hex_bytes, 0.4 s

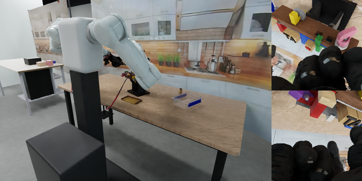R 45 242 1207, -30 85 42, -81 0 -59, 33, tips -11 -127 194, -13 -173 193, 6 -121 124, 17 -127 123, 27 -118 106. L -96 240 1244, 70 57 -44, 43 16 89, 68, tips -28 101 198, -27 180 202, 3 115 136, 20 117 137, 34 114 113. Camera 485, 0 34 94, 100 0 0

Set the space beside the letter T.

8008008008008008009DA8008008008008008008008008008008008008008008009FC7F76B36F49266B0426800800800800800800800800800800800800800800800
